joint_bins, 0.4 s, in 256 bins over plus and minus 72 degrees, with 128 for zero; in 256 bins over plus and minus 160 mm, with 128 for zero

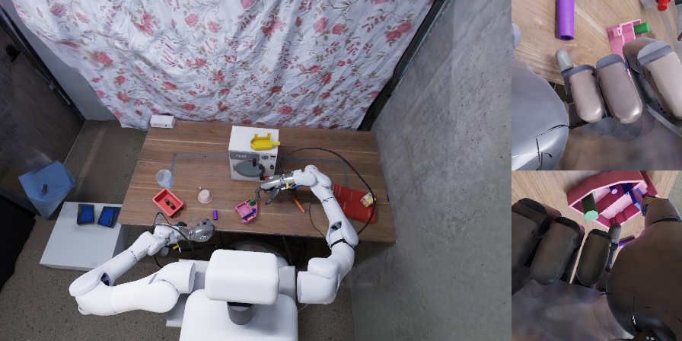R joints -19 -36 -41 -71 -10 48 60, 457 -46 118, -40 14 -91, -62 -77 15, 31, tips -63 -141 232, -63 -182 231, -25 -141 141, -5 -144 132, 11 -151 128. L joints 107 74 -10 -121 134 -7 34, 344 242 34, 84 4 -53, 4 -100 0, 38, tips -72 140 217, -75 192 221, -35 149 126, -21 153 116, -2 162 108. Camera -126 -21 1383, 52 2 -86, 7 -100 2

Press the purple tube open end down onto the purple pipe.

128 128 128 128 128 128 128 93 128 128 128 128 128 128 128 128 128 128 128 128 128 128 128 126 129 127 124 123 122 124 101 128 128 128 128 128 128 128 128 128 128 128 128 128 128 128
